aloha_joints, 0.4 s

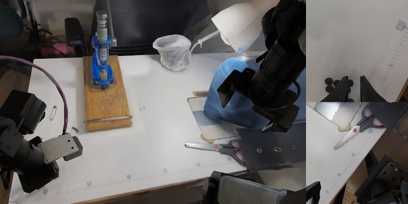R joints -25 61 69 -91 4 29, 136 -306 228, 8 -11 -99, -81 -58 1, 89. L joints -24 73 28 -33 11 44, 176 117 32, 10 -26 -96, -93 -36 0, 13. Camera -78 7 563, 62 -27 -74, -25 -96 14
[-0.417, 1.275, 0.488, -0.580, 0.200, 0.761, 0.14, -0.433, 1.067, 1.197, -1.585, 0.072, 0.511, 0.99]

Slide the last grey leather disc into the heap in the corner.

[-0.412, 1.242, 0.511, -0.621, 0.200, 0.716, 0.60, -0.433, 1.067, 1.197, -1.585, 0.072, 0.511, 1.00]
